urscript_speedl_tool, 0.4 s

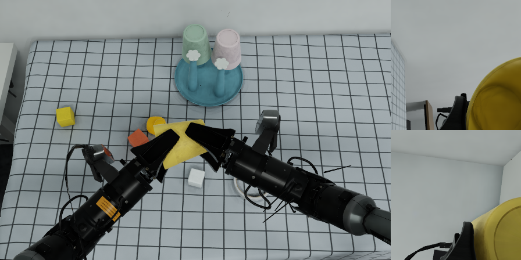R -1 573 246, -88 -6 47, 0 99 13, 61. L -41 574 233, 69 -11 71, 0 -99 -16, 73. Camera 845, 0 91 41, 100 0 0

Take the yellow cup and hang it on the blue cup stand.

speedl(in_tool([0.000, 0.001, 0.000, 0.00, 0.00, 0.00]), a=5) # right
rq_move(112) # right
speedl(in_tool([0.000, 0.000, 0.000, 0.00, 0.00, 0.00]), a=5) # left
rq_move(1) # left
